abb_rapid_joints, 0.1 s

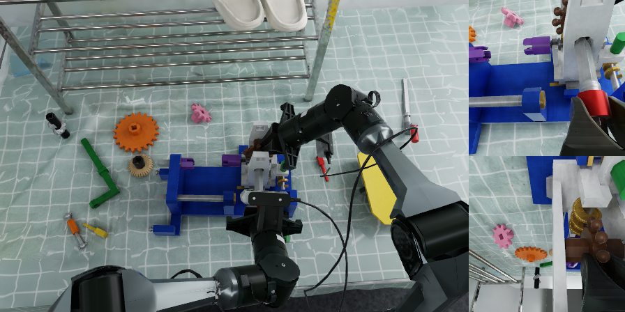R joints 15 105 -83 40 64 93, 362 -81 146, 4 60 -80, -100 7 0, 12. L joints -78 109 -78 61 66 -104, 244 -59 127, 77 3 -64, -7 -99 -13, 25. Camera -8 -1 899, 43 -1 -90, -5 -100 -1
T_ROB_R: MoveAbsJ [14.9,104.6,-82.9,39.6,64.3,92.8], vmax, fine, tool0;
T_ROB_R: g_MoveTo 11.8;
T_ROB_L: MoveAbsJ [-77.5,108.5,-77.5,60.5,65.9,-104.4], vmax, fine, tool0;
T_ROB_L: g_MoveTo 24.8;

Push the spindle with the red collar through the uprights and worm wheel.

T_ROB_R: g_MoveTo 0.0;
T_ROB_L: MoveAbsJ [-76.5,109.9,-80.5,59.5,67.8,-100.5], vmax, fine, tool0;
T_ROB_L: g_MoveTo 0.0;
